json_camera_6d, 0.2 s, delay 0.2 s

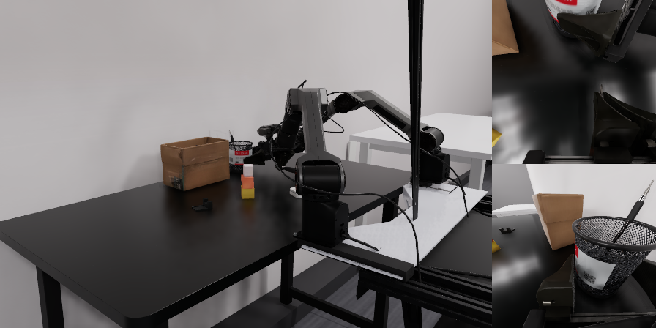R -13 -20 1557, -92 28 -28, -35 -22 91, 82. L 114 4 1470, -19 87 46, 76 -17 63, 7. Camera 392, 1 -97 -24
{"right": {"position": [-0.013, -0.020, 1.557], "rotation": [-0.189, -0.934, -0.302, -0.348, -0.224, 0.910], "gripper": 0.082}, "left": {"position": [0.114, 0.004, 1.470], "rotation": [-0.626, -0.469, 0.623, 0.755, -0.167, 0.634], "gripper": 0.007}}

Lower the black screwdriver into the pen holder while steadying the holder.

{"right": {"position": [-0.013, -0.020, 1.557], "rotation": [-0.190, -0.934, -0.303, -0.349, -0.224, 0.910], "gripper": 0.070}, "left": {"position": [0.115, -0.024, 1.461], "rotation": [-0.627, -0.481, 0.613, 0.755, -0.180, 0.630], "gripper": 0.000}}
